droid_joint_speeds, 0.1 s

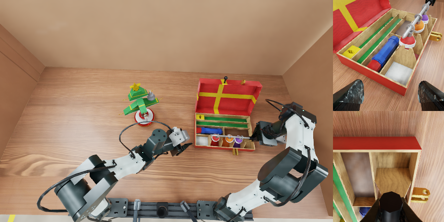R joints -33 112 91 -75 -10 59, 302 -418 103, 2 22 -98, -100 6 -1, 17. L joints -44 99 38 39 21 7, 286 -100 128, 39 -84 -37, -91 -42 0, 49. Camera 54 -19 862, 45 2 -89, 3 -100 -1

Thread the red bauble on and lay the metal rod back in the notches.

[0.01, 0.02, -0.10, 0.13, 0.00, 0.01, 0.86, 0.10, 0.06, 0.14, -0.20, 0.33, 0.15, 0.48]
